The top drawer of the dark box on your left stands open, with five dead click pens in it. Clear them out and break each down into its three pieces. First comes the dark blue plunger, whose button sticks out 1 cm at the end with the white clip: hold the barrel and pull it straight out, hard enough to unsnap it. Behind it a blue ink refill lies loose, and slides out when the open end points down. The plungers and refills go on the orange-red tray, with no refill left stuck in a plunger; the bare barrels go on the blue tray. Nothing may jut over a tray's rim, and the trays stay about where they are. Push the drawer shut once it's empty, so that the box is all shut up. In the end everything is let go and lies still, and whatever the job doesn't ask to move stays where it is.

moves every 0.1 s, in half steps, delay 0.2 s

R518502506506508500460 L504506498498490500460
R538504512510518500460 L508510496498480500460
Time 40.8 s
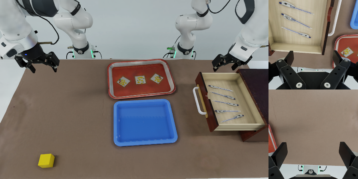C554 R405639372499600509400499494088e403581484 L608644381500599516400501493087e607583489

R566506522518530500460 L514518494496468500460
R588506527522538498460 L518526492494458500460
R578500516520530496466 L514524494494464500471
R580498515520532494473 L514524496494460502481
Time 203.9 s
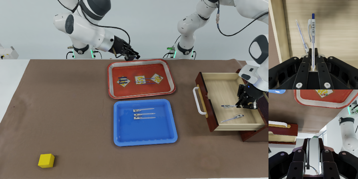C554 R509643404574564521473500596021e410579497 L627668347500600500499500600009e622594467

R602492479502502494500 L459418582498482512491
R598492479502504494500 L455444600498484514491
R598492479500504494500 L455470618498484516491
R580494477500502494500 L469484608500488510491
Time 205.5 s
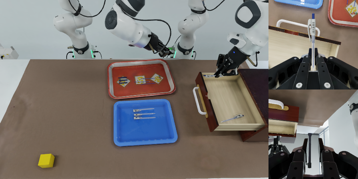C554 R547639406575562522472500596021e421584483 L604655383470595497478496597009e601581502

R582502481 L465498598484496522491
R582506481 L459496596484496524491
R580506483 L459498594484498526491
R576508484 L463498590484496524491
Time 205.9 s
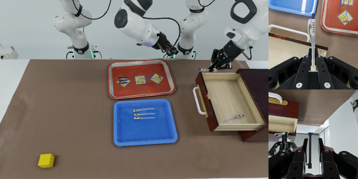C554 R555638407575563522472500596021e424586480 L600656392461592494476496597009e596581511

R568510484 L467496582484498522491
R560510482 L470494574484498520491
R552510482 L472492564486498518491
R542508480 L478492550486498512491
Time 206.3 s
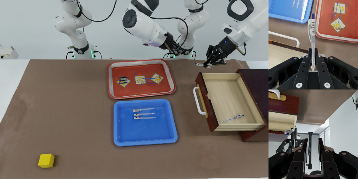C554 R563639408575563522472500596021e428589477 L596657401451587491475496597009e592582520

R534506480 L480490546486498512491
R528504478 L480490542486498512491e480520564
R526502478 L480490544486500512491
R526502480 L478490544486500512491
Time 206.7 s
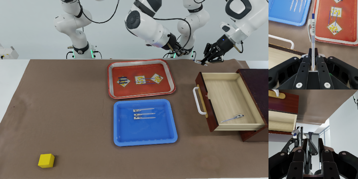C554 R566640408575563522472500596021e430590475 L594658406447584489474496596009e590583525

R526504480 L478490544486500512491
R526504480 L480488542486498512491
R526504480 L482488536486498510491
R526504480 L486488532486498508491
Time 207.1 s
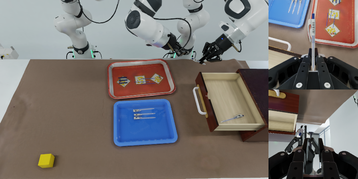C554 R566640408575562522472500596021e430590475 L592658409444582489474495596009e590583527

R526504480 L486488528486500506491
R526504482 L486488526488500506491
R522504484 L488488524488500506491
R516504488 L488488524488500506491
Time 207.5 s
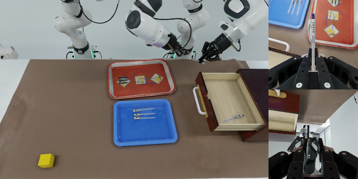C554 R567640408575562522472500596021e430590475 L592658410443581488474496596009e590584529

R510502492 L488488524488500506491
R508500494 L488488524488500506491
R506498496 L488488524488500506491
R506498496 L490488522488498504491
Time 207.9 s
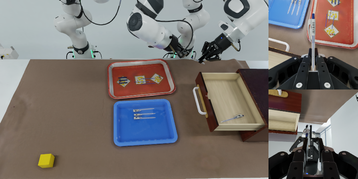C554 R569641406576562521473500596021e431592473 L591658410442581488474496596009e589584529

R506498496 L494488520490498502491
R506500496 L496488514492498500491
R506500496 L496490508
R506500496 L498490502
